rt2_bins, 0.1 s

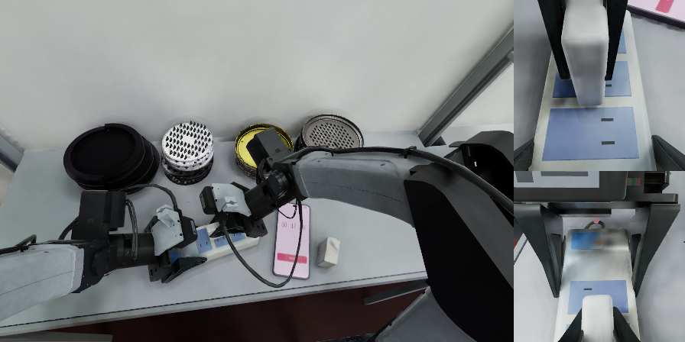R 247 30 65, -20 79 -58, 97 23 -1, 15. L 235 73 26, 18 -80 -57, -97 -23 2, 67. Camera 59 1 561, 53 -12 -84, -12 -99 6

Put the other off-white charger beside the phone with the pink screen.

0 133 131 142 137 122 128 255 127 128 128 127 128 128 189
